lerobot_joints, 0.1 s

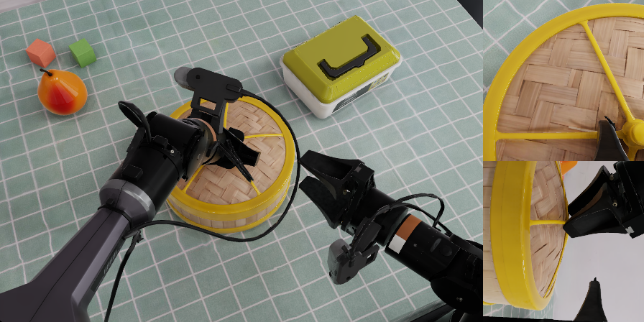R joints 27 62 -2 2 -46 -87, 255 -177 167, 90 42 -10, 9 5 99, 55. L joints -46 120 -100 5 38 -5, 385 -103 113, 40 -42 -82, -72 -69 0, 33. Camera 0 41 772, 45 -21 -87, -42 -91 0
{"right_j1.pos": 27.0, "right_j2.pos": 61.5, "right_j3.pos": -2.0, "right_j4.pos": 2.4, "right_j5.pos": -45.8, "right_j6.pos": -87.0, "right_grip.pos": 55, "left_j1.pos": -46.4, "left_j2.pos": 120.0, "left_j3.pos": -100.3, "left_j4.pos": 4.8, "left_j5.pos": 38.1, "left_j6.pos": -4.6, "left_grip.pos": 34}

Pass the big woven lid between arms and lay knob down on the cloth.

{"right_j1.pos": 27.0, "right_j2.pos": 61.5, "right_j3.pos": -2.0, "right_j4.pos": 2.4, "right_j5.pos": -45.8, "right_j6.pos": -87.0, "right_grip.pos": 54, "left_j1.pos": -46.2, "left_j2.pos": 119.8, "left_j3.pos": -99.7, "left_j4.pos": 4.4, "left_j5.pos": 36.5, "left_j6.pos": -4.8, "left_grip.pos": 33}
